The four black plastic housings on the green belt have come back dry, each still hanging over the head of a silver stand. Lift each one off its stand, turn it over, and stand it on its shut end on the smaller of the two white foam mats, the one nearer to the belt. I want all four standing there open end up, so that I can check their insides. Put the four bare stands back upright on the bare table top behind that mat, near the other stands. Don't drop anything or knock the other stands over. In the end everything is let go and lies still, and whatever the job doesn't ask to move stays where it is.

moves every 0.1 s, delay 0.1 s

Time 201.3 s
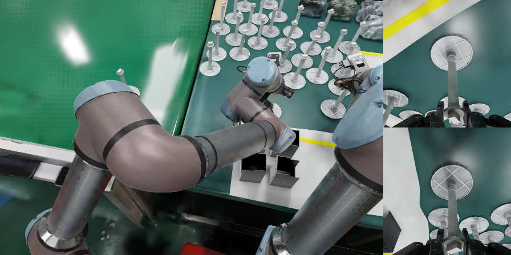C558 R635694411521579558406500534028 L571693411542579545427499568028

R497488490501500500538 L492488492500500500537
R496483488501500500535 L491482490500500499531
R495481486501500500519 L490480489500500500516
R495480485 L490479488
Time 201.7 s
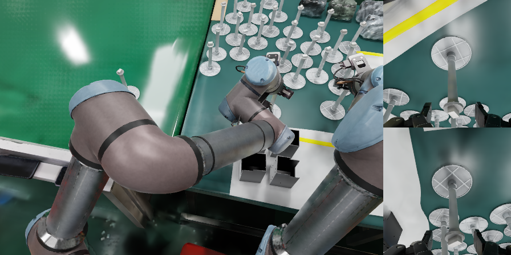C558 R635692409521579558406500534064 L570691409542579545427500568064

R495480485 L490478488
R495482487 L491481489
R496485489 L492483491
R497489492 L494488493
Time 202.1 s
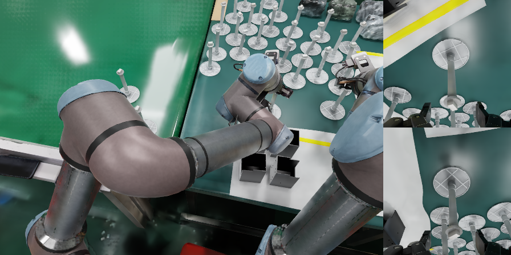C558 R634688405521579558406500534065 L568687407541579545427500568065

R498493495 L496492495
R498496497 L497494497
R499497499 L499496498
R499498499 L499497499
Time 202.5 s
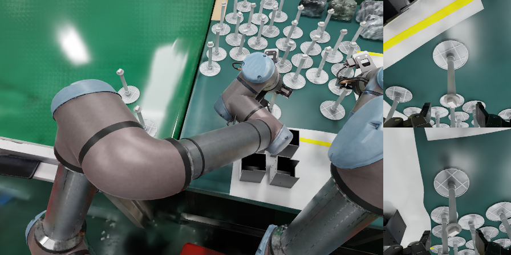C558 R633686404521579558406500534065 L566685406541579545427500568065

L499498499
hold
hold
hold
